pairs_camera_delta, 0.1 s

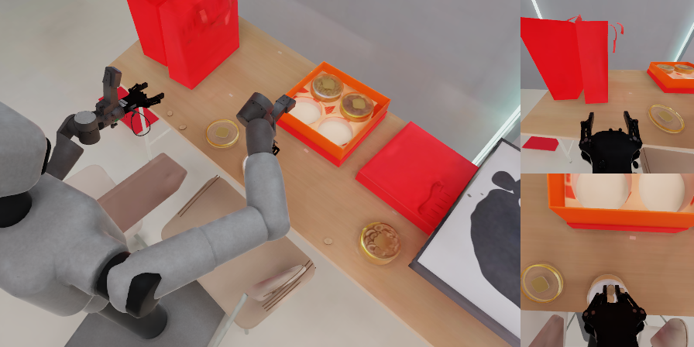R 25 -64 1242, 14 37 92, 77 55 -33, 19. L -360 -276 1290, 59 -53 61, 80 51 -32, 70. Camera 1096, 0 -51 -86

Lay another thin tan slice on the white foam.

R: position x=-3 y=-3 z=+5 rotation rx=+0.0 ry=-0.5 rz=-0.7 grip=-6
